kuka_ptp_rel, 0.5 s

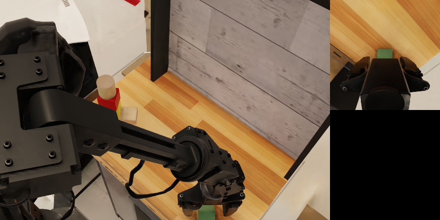R joints -32 13 40 2 39 -74, 217 -131 34, 0 0 -100, 65 -76 0, 51. Camera 33 -195 597, 42 36 -83, 65 -76 0

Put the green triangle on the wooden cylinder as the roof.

PTP_REL {A1 0.02, A2 2.58, A3 0.38, A4 0.20, A5 -2.90, A6 0.39}
GRIP(40.9)
